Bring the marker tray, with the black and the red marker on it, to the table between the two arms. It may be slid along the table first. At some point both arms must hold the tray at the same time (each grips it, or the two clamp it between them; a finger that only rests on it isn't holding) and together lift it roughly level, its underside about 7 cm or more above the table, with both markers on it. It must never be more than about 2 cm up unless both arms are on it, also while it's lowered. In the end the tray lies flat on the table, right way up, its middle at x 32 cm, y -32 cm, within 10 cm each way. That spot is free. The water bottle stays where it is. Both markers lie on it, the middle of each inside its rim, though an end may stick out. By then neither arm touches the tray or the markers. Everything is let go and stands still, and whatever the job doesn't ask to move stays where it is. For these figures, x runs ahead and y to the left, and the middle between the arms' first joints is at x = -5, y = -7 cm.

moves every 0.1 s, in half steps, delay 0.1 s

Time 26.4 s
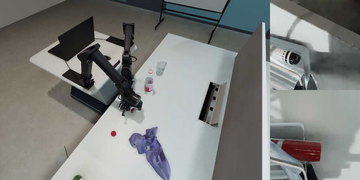C553 R488693354500600500478500402003 L491692390509590457520540589005

hold
hold
hold
R502498499502500499517 L500498500498500501515
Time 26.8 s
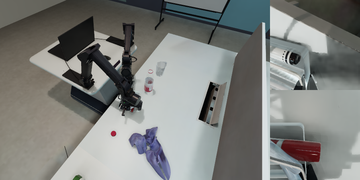C553 R488693354500600501478501402003 L491693390509590458520539590005

R500498500500500500517 L502500499498500501515
R500500504503500501511 L500496496497500499509
R503504517507498501500 L502496495
R502504520509498500500 L500496496
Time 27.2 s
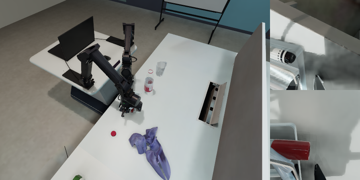C553 R487692351500600498477498403019 L491693391509591459520538590018

R500504516507498501500 L499496494
R500502512 L499496494
R498488505 L499482498
R499474503 L499470503
